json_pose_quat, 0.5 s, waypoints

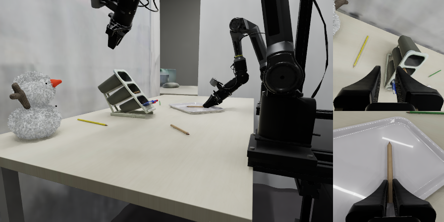R 288 -296 15, 76 17 -62, 31 -94 12, 7. L 490 187 281, 62 -29 -73, 13 -88 46, 24. Camera 43 771 181, 40 -90 -18, -91 -40 0
{"right": {"position": [0.288, -0.296, 0.015], "rotation": [0.014, -0.885, -0.169, -0.433], "gripper": 0.007}, "left": {"position": [0.490, 0.187, 0.281], "rotation": [0.203, 0.919, 0.141, 0.308], "gripper": 0.024}}

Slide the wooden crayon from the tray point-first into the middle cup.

{"right": {"position": [0.298, -0.280, 0.039], "rotation": [0.014, -0.886, -0.173, -0.430], "gripper": 0.000}, "left": {"position": [0.490, 0.187, 0.280], "rotation": [0.204, 0.921, 0.139, 0.301]}}
